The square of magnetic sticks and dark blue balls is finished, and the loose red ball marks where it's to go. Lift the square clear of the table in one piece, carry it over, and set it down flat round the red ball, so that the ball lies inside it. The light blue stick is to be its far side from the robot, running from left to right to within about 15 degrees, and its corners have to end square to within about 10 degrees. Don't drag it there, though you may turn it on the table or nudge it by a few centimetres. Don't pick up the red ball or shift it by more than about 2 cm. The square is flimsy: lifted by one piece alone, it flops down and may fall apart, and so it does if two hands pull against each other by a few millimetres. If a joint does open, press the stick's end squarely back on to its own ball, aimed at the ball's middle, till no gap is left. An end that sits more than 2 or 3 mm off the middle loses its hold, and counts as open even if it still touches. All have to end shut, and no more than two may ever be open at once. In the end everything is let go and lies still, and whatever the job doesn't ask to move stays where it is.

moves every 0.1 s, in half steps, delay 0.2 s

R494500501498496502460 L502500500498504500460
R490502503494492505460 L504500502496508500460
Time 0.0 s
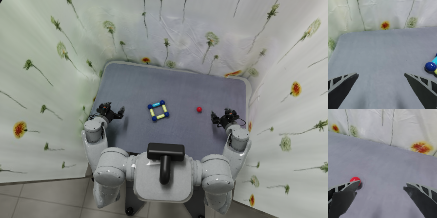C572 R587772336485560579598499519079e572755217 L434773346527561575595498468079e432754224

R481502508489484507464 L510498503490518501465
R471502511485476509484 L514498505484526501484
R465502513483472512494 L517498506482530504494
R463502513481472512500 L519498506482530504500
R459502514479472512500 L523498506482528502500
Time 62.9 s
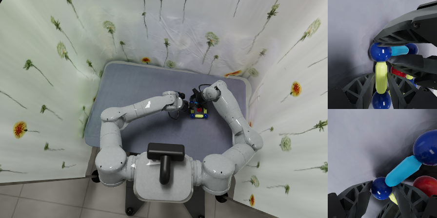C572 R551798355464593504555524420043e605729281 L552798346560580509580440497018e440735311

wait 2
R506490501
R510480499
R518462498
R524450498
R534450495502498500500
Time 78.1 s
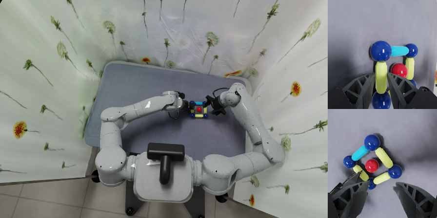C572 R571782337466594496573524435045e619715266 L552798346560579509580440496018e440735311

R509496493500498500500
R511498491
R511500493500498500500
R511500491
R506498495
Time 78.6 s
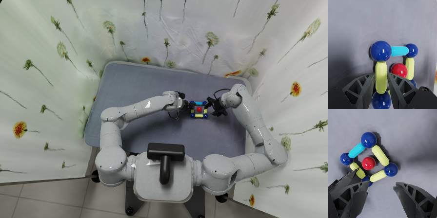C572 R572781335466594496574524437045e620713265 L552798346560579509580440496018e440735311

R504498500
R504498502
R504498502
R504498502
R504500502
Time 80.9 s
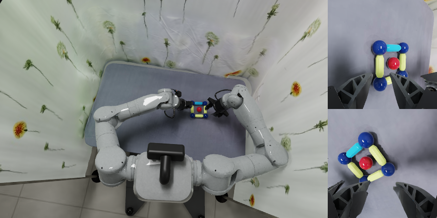C572 R573781335466594496574524437045e620713264 L545786345560580508580440496029e433731311

Le502508496
hold
hold
hold
hold
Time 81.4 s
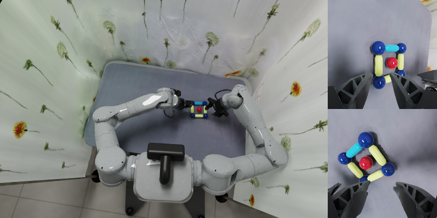C572 R573781335466594496574524437045e620713264 L545785345560580509580440497029e432731311

hold
hold
hold
hold
hold
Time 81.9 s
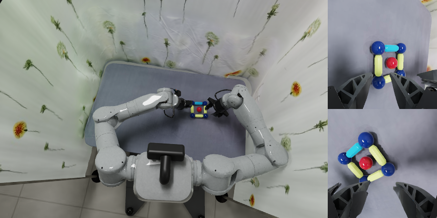C572 R573781335466594496574524437045e620713264 L545785345560579509580440497029e432731311

hold
hold
hold
hold
hold
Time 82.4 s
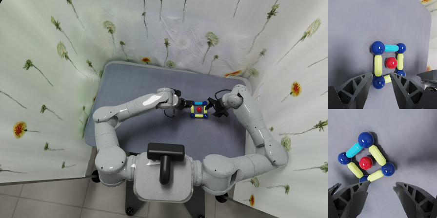C572 R573781335466594496574524437045e620713264 L545785345560579509580440496029e432731311

done
